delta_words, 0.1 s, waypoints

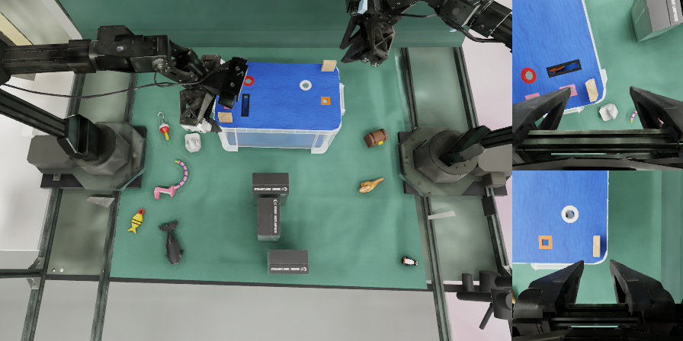R 200 637 493, -50 87 1, 3 1 100, 33. L -79 624 331, 40 92 -2, -27 9 -96, 74. Camera 873, -1 95 30, 100 1 0

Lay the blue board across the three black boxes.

R right 0 tipaway 0 close 1 L left 6 down 4 away 2 tipnear 2 ccw 3 tipright 2 open 1
